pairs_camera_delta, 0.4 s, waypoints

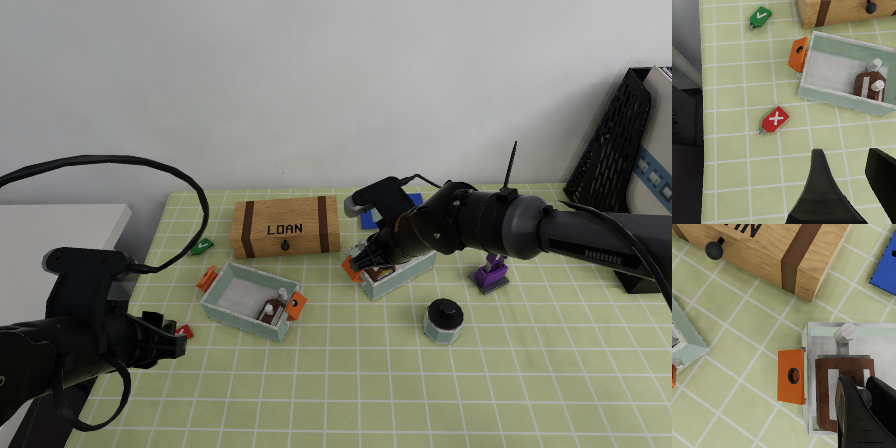R 68 46 611, -25 25 94, 85 -40 33, 11. L -215 123 445, 10 14 99, 99 6 -11, 29. Camera 567, -3 -67 -74

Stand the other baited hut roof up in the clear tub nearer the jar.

R: position x=+0 y=+10 z=+10 rotation rx=+0.0 ry=+0.1 rz=-0.1 grip=-11 | L: position x=+0 y=+0 z=+0 rotation rx=+0.0 ry=+0.0 rz=+0.1 grip=+1
